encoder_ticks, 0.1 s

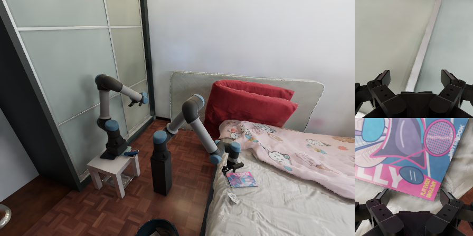R joints -277 -55 106 -141 -90 38, 58 -850 414, 1 1 -100, -70 72 0, 85. L joints -198 -79 117 -114 -36 49, 532 426 629, 11 82 -56, -94 -9 -32, 85. Camera -994 -804 1485, 81 32 -49, 37 -93 0
-1109,1425,3256,442,1026,2483,85,-210,1154,3382,753,1641,2606,85

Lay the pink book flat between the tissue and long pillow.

-1113,1458,3188,476,1022,2495,85,-210,1154,3382,753,1641,2606,85
